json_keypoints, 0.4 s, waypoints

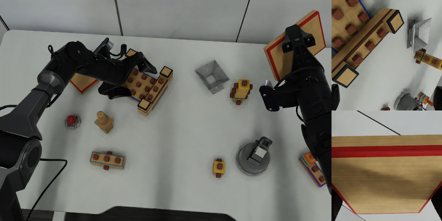R 438 -250 375, 95 3 -31, 26 48 84, 95. L 453 95 156, 20 -63 -75, 36 -66 65, 99. Camera 28 -14 943, 40 4 -92, 9 -100 0
{"right": {"points": [323.7, -253.3, 411.7, 422.9, -278.0, 326.5, 452.7, -222.2, 422.8]}, "left": {"points": [429.0, 170.9, 245.6, 474.7, 56.1, 194.4, 432.0, 134.8, 116.8]}}

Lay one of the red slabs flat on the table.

{"right": {"points": [319.2, -249.8, 424.6, 427.9, -258.7, 362.3, 442.3, -225.2, 426.4]}, "left": {"points": [426.1, 175.5, 248.4, 473.1, 59.8, 199.5, 426.4, 136.4, 120.2]}}
